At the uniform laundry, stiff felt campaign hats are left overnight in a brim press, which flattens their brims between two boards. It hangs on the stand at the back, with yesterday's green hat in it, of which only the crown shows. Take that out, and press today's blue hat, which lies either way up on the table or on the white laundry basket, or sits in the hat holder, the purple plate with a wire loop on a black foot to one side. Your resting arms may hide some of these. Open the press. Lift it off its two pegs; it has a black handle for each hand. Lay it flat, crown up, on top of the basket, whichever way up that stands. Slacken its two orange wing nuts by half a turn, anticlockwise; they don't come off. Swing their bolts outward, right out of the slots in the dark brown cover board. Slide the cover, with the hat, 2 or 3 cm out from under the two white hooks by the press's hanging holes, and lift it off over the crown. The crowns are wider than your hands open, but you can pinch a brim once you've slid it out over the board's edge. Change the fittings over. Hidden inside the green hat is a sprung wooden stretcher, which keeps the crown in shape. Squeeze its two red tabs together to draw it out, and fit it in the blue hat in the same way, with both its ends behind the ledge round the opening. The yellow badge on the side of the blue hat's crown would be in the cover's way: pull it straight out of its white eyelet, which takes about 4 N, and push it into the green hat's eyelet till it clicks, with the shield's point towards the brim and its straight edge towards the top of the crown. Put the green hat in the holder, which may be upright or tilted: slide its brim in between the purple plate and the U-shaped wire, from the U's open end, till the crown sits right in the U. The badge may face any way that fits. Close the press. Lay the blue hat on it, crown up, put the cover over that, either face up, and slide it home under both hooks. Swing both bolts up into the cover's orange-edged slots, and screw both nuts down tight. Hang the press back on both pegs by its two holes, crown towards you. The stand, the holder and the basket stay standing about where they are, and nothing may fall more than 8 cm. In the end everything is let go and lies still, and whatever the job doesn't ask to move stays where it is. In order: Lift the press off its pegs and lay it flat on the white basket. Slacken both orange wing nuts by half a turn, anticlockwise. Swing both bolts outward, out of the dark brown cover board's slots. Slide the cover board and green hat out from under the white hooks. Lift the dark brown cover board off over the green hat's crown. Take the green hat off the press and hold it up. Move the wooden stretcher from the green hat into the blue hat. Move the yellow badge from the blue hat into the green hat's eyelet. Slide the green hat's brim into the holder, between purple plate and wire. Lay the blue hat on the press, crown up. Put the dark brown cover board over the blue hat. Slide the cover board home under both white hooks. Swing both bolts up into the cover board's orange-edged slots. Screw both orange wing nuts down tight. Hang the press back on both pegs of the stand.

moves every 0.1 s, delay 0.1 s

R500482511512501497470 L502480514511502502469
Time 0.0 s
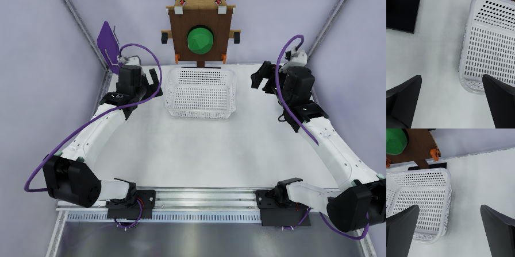C562 R561637383490522597597526504087 L447654383500554584598482511086

R500463522524503494470 L503461527522504503469
R497462536531506492478 L505449539533503505478
R493464545533508492500 L505443547540502505500
R487474549532509493500 L507451548541500505500
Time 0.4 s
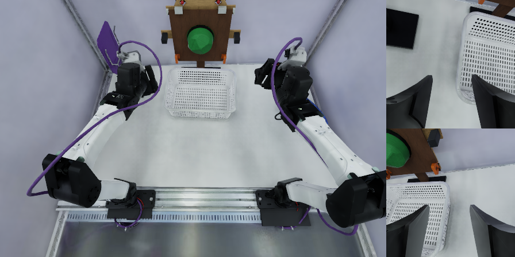C562 R560633389493508599598522505057 L448648389502541591598482506055

R486479549531510494500 L507457549540499505500
R486480548532511495500 L510463549538498505500
R485479547533512496500 L510464549537497504500
R483479548534512496500 L511465547538497503500
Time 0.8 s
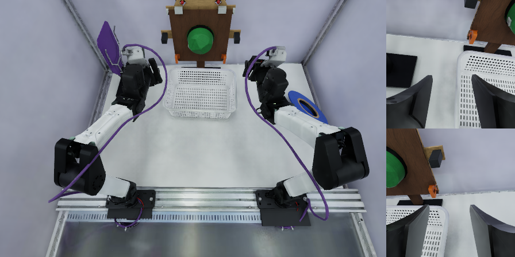C562 R554639405499490600599513502057 L451644404502513599599486500055

R480476549535511496500 L511467544538496503500
R479476543532508494500 L512471541538497503500
R479481537527505492500 L513471540538497503500
R484481525521503492500 L515467538538499505500
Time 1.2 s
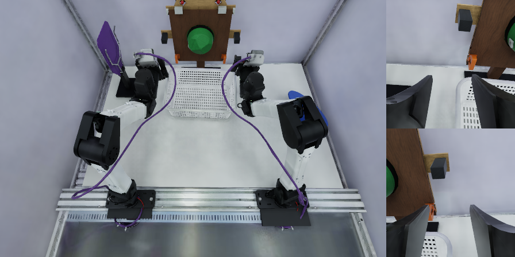C562 R547647423504470595600506497057 L455648418501489599600491499055

R487480518517502493500 L516462534538500506500
R491479508512501496500 L514463525531501506500
R492479503509500498500 L513468517524502505500
R493481500507499499500 L509469507517502503500
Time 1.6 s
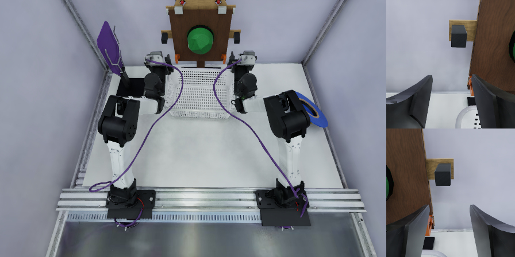C562 R545647430505461592600500495057 L458650431501467594600498498055

R493482500506499499500 L506470501513501502500
R493483500506499499500 L504474498510501501500
R493485500505499499500 L503479498508501501500
R493485500505499499500 L503481499507501500500
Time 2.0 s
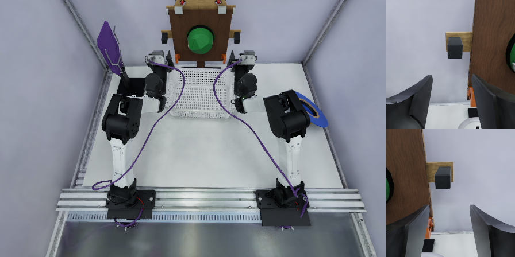C562 R545646430505459591600500494057 L459647432502459591600500497055

R493488500504499499500 L503483500506501500500
R494493500 L503486500505501500500
R497499500 L503492500
R499502501 L502499500
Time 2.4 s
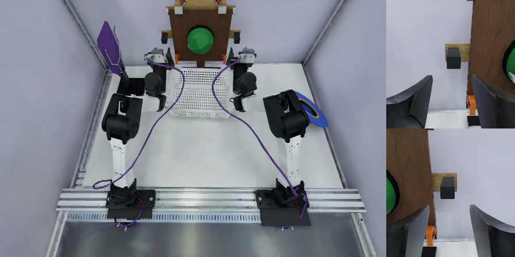C562 R543642429504455589600500495057 L460642432503455589600500497055

R501503501 L501502500
R501502501 L501503501
L501502500
L501502500
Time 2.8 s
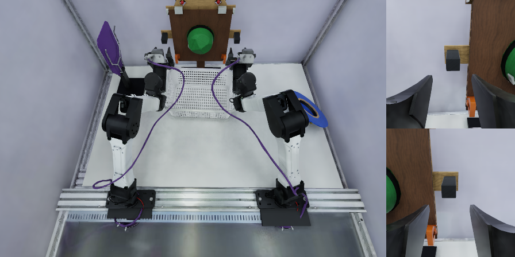C562 R543643430504455589600499495057 L460642432503454589600500496055

hold
hold
hold
hold
L500502501
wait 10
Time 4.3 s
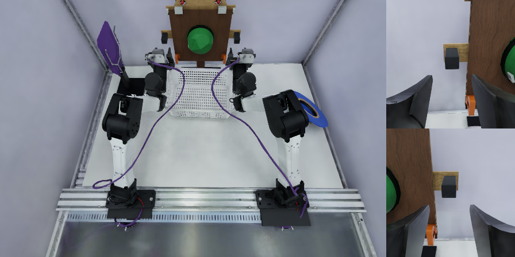C562 R543643430504455589600499495057 L460642432504455589600500496055

hold
R499496510501499500491 L501498511500500501492
R498492521501499500491 L503497523500501501492
R498491530501499500494 L503497533500501502494
R498496533500498500500 L502500535
R502503533 L501505534498501502500
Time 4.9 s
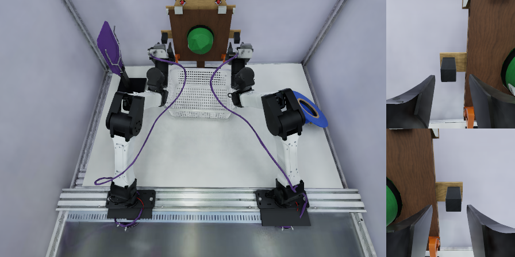C562 R541639435504452588600500496049 L462640439504452588600500495048

R502508532 L497507532
R502508527498499499500 L494505528499500501500
R501506522499499499500 L493504523
R500504513 L494502515
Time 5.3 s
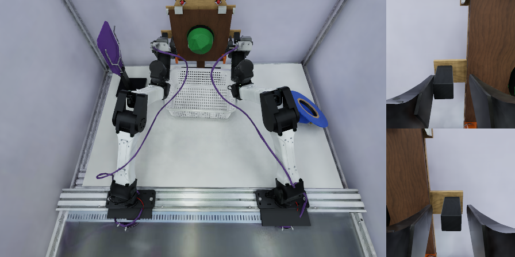C562 R542639445504452588600500496049 L464640448505452588600501495048

R500503507 L495501508
R500502503 L495501504
L495501503
L495501503
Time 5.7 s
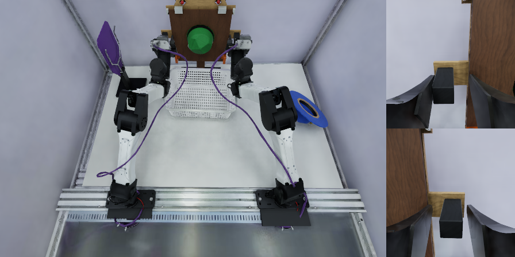C562 R542639447503452588600500496049 L464640450505452588600501495048

L495501502
R501502501 L495502502
L495502502
L495502501
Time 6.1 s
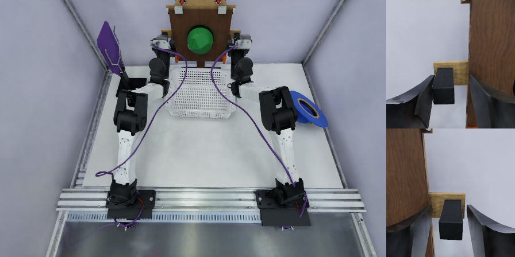C562 R542640447503453588600500497049 L464640451507452588600502494048

L495502501
L496501501
L497501501
L497502501
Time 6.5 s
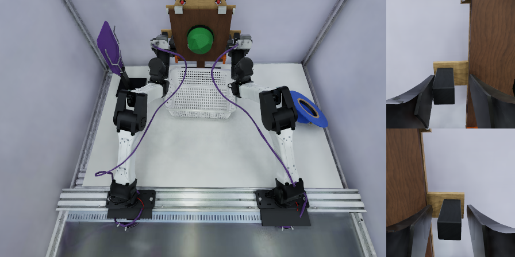C562 R542640448503453588600500497049 L463640451507452588600502493048

L497502501
L497501500
L497501500
L497502500
L497501500
L497502500
L497501500
L497501500
L497501500
L497501500
L498501500
hold
R499500499500501500460 L499501500500500500460
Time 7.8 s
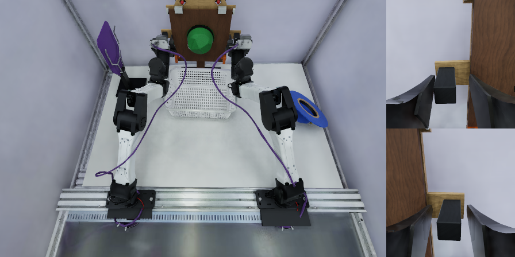C562 R542640448503453588600500497049 L462641451505453588600501495048

R500500499500501500460 L503499499501501501460
R500500500500501500463 L513496496502504501463
R500500500501500501472 L507497497502501501476
R500499500501500501472 L507497497502501501476
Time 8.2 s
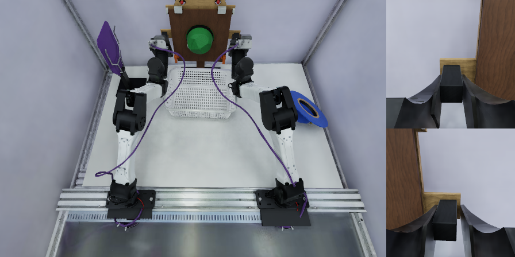C562 R543640448504453588600500496029 L461641452504454589600500495024

R500499499501500501472 L507497497502501501476
L505497498
L503497498
L503497498
L503497498
L503497498
L503497498
L503497498
L503498499
L502497499
L502497499
L501497499
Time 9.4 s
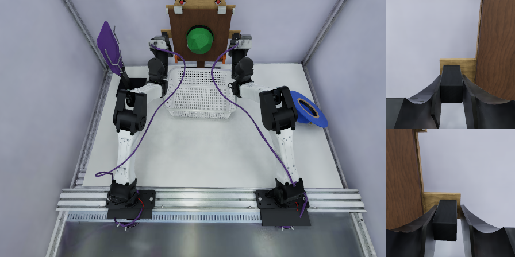C562 R543640448504452588600499496029 L461642452504453588600500495024

L501497499
L501497499
L501497499
L501497499
L501497499
L501497499
L501497499
R500499499500500501514 L501497499
R500499499500500501510 L501497499
R500499497500500501509 L501498499
R500501496
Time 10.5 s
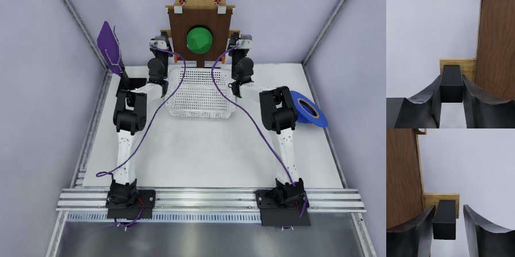C562 R543639448504452588600500496039 L461641451503452588600501497024

R499502497 L502500500
R499503497 L502500500
R499504498 L502500500
R499505498497500498500 L502500500
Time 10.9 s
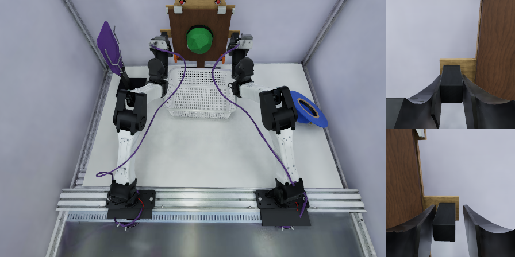C562 R543638447504450587600501496039 L461641451503452588600501497024

R499505498497500498500 L502500500
R499506498497500498500
R499503498
R499498498
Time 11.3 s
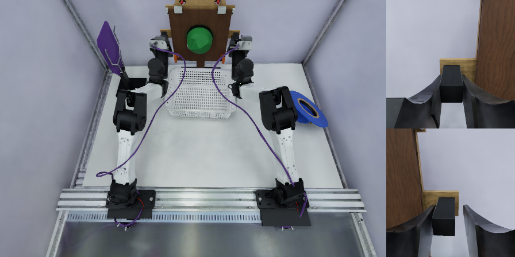C562 R543641447504452588600501496039 L461641451503452588600501497024

R499495498
R499493498
R499493499
R499492498
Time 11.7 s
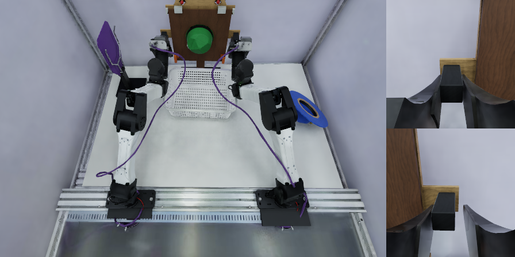C562 R543642447504453588600500496039 L461641451503452588600501497024

R499490498
R499490498
R499491498
R500495499
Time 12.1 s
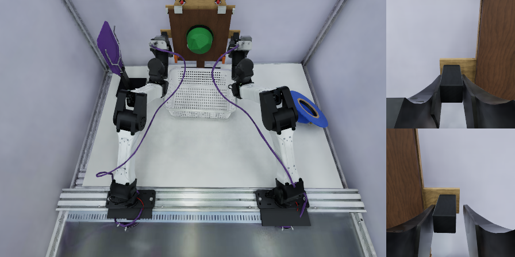C562 R543641447503453588600500496039 L461641451504453588600501497024

hold
hold
hold
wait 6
R500501501500500500462
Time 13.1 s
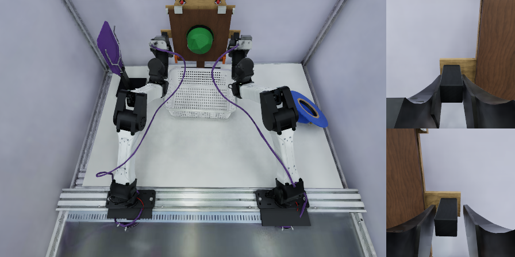C562 R543640447503453588600500496039 L461642451504453588600500496024

R501501501500500500462
R501501501500500500475
R501502501500500501477 L500498500
R501502501500500501477 L500498500
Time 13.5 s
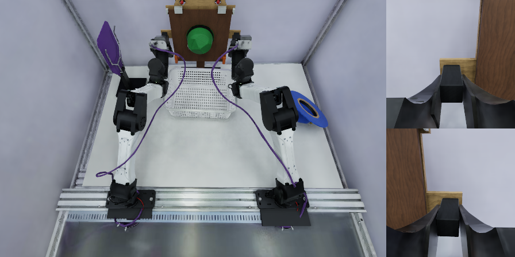C562 R543640447503453588600499497024 L461642451504453588600500496024

R501501501500500501477
hold
hold
L500498500
hold
hold
L500498500
hold
L500498500
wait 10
R500497499 L500495500
R500493499501500499490 L500492499
R500489499 L500488499
R500485498502500500490 L500485498502500500490
R499485498 L500485498
R499486497 L500485498
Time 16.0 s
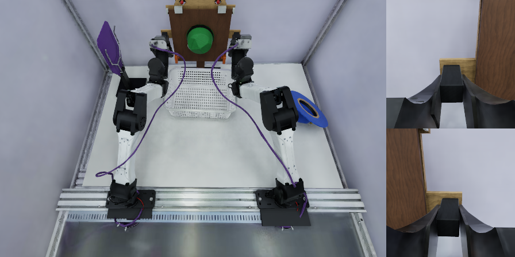C562 R543639447503453588600499496024 L461642451504454589600501496024

R500486497503500500490 L499485498
R500486496503500500490 L499485498
R500486496503500500490 L499485498
R500486496503500500490 L499485498
R500486496503500500490 L499485498
R500486496503500499490 L500485498
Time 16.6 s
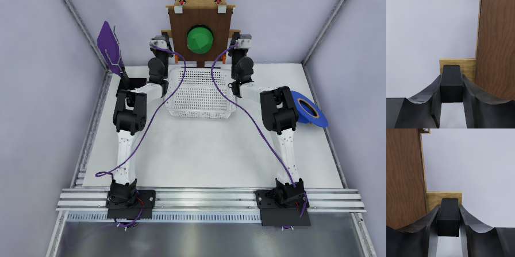C562 R543639447503454589600499496024 L461642451504454589600501496024

R500487496503500499490 L499486498
R500487496503500499490 L499487498503500499490
R500488496503499499490 L499488498503500499490
R500488496503500499490 L499489497503500499490
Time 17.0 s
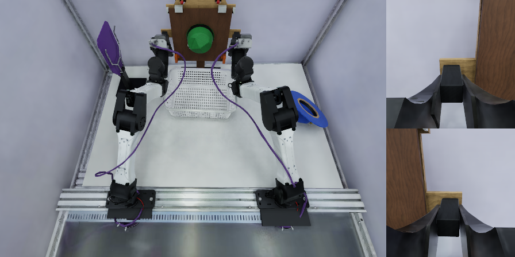C562 R543639447504454589600500496024 L461641452504454589600501496024

R501488496503500499490 L499490497503500499490
R500489497503500499490 L499491497503500499490
R500490497 L499492497503500499490
R500490497503499499490 L498493498503500499490
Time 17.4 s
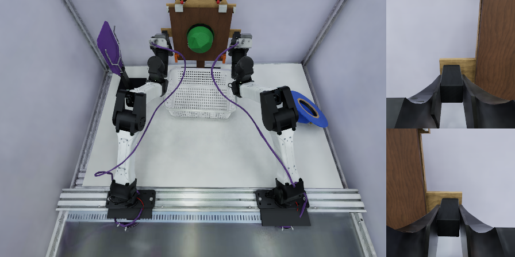C562 R543639447504454589600501495024 L461640452505454589600502495024

R500490497 L498494498503499498490
R500491497 L498494498503499498490
R499491497 L498495498502499498490
R498493497 L497496498
